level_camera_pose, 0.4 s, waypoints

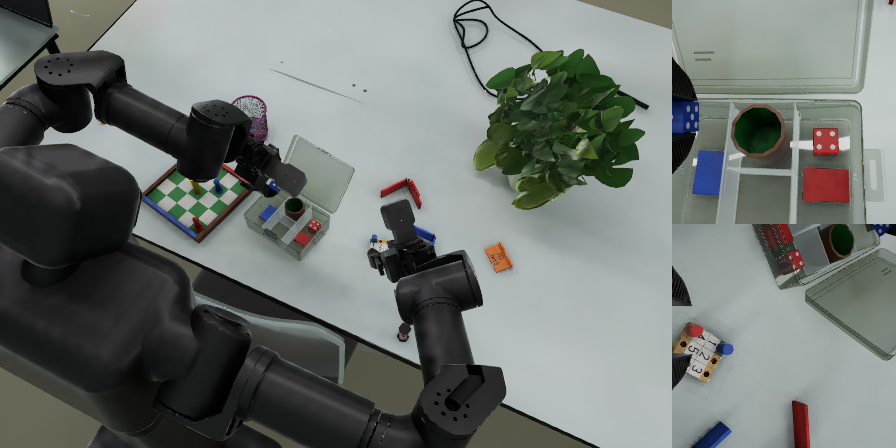R 100 1145 619, -28 76 58, 91 0 42, 32. L -131 1142 781, 18 95 25, -57 31 -76, 22. Camera 1236, 0 86 51, 100 0 0
R525786405472576558591500542032 L467786445518595525443531424022

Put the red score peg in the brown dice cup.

R522799412473576559591500542020 L467801445518595525444531423011
